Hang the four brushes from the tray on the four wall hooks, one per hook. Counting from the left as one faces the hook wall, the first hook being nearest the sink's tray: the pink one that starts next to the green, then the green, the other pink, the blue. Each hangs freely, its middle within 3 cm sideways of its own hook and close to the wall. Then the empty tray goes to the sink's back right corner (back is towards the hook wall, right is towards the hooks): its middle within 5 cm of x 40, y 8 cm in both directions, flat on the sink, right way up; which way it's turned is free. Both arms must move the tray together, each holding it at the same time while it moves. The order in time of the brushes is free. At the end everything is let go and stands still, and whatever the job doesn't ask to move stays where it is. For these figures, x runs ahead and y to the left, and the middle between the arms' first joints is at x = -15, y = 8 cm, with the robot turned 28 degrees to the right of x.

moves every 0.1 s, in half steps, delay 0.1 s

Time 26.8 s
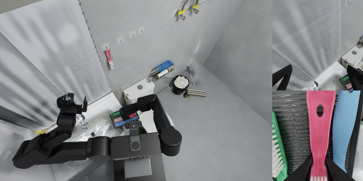C561 R471846362510599503530500405021e527749367 L414678339491536593596528499099e360694257

R507502507500500500489
R508502505500500500489
R507502507502500500489
R505496513
R503488514
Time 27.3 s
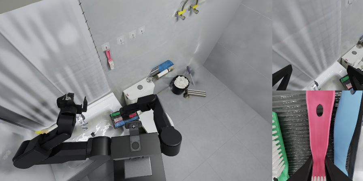C561 R471846363509600503531500405021e528749367 L414678339491536593596528499099e360694257

R498478522
R493468527
R491448529
R489430531
R490426521
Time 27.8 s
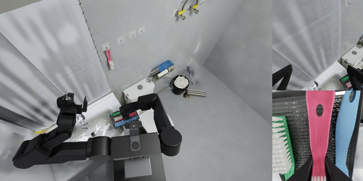C561 R472840366511599503529500404021e529746368 L414678339491536593596528499099e360694257

R487428507
R488452499
R490472501
R494488501
R494488501
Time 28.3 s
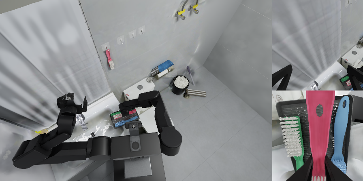C561 R471832366510599503530500405021e531740370 L414678339491536593596528499099e360694257

R494488503
R494488503
R496492504
R496496500
hold
hold
